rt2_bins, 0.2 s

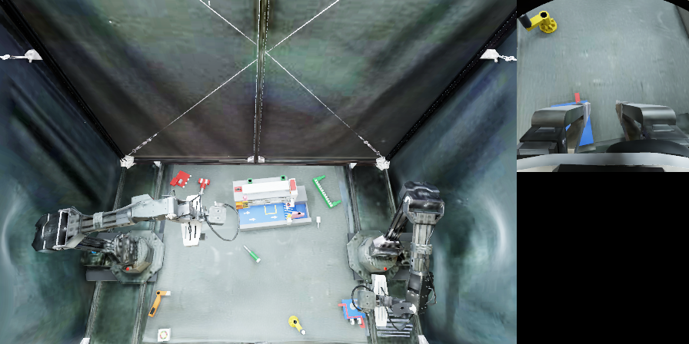R -150 -344 128, 19 50 -85, 98 -11 16, 28. L 45 174 279, 1 -29 -96, 100 3 0, 48. Camera -204 28 1219, 43 -3 -90, -1 -100 3

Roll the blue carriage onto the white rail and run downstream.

0 117 117 121 146 140 139 133 113 164 122 127 128 125 55
